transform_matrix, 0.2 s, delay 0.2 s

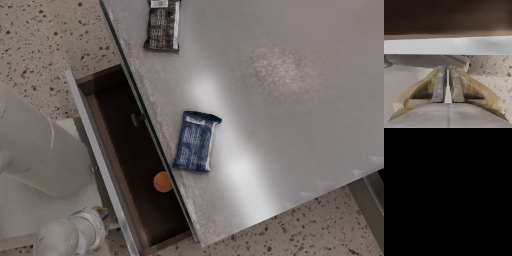R 126 -172 -392, 24 32 -92, 19 -94 -27, 0. Camera 329 -299 625, 6 30 -95, 98 -19 0
matrix: 0.952 0.195 0.237 0.126 0.114 -0.942 0.316 -0.172 0.285 -0.273 -0.919 -0.392; gripper: 0.000

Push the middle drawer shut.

matrix: 0.950 0.195 0.244 0.164 0.110 -0.940 0.322 -0.162 0.292 -0.279 -0.915 -0.405
